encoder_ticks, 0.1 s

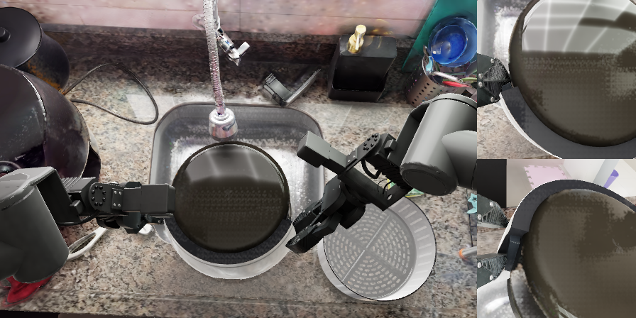R joints 67 -138 -55 -112 -99 43 34, 299 -44 113, -40 52 -75, 81 -19 -56, 34. L joints 69 97 61 -142 37 45 -41, 331 203 109, 11 -40 -91, -99 -4 -11, 0. Camera 153 54 999, 31 2 -95, 5 -100 0
2808,482,1426,779,923,2539,2435,34,2830,3156,2741,435,2467,2562,1580,0

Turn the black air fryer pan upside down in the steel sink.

2808,437,1411,838,937,2536,2484,27,2835,3198,2748,453,2493,2545,1587,0
